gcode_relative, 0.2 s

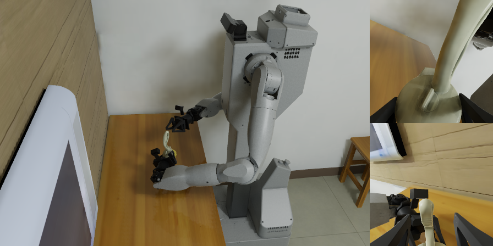R 435 44 252, 77 64 -1, 62 -75 -22, 48. L 459 105 128, -29 -96 -3, -84 23 50, 66. Camera 536 1577 1343, -10 -82 -56, -99 12 0

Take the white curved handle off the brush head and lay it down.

T1 G91 G1 X-11.0 Y2.8 Z-14.0 A-4.4 B2.3 C-0.6 S49.8
T2 G91 G1 X1.6 Y7.6 Z-12.8 A3.4 B-7.5 C-2.3 S25.2
